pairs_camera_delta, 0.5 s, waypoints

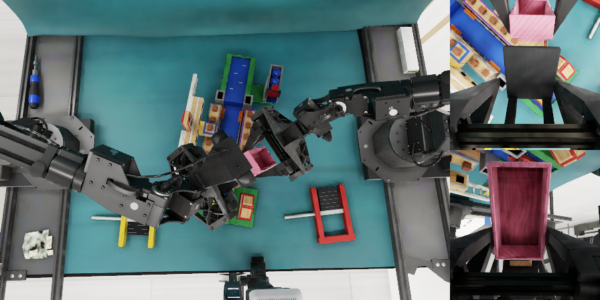R 64 26 609, -61 51 60, 51 84 -19, 52. L -10 57 567, 40 -9 91, 54 82 -16, 60. Camera 800, 0 -21 -98

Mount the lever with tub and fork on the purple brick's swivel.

R: position x=+0 y=+0 z=-1 rotation rx=+0.0 ry=+0.1 rz=-0.1 grip=-15 | L: position x=-17 y=+7 z=-39 rotation rx=-0.8 ry=+0.3 rz=+0.5 grip=+2
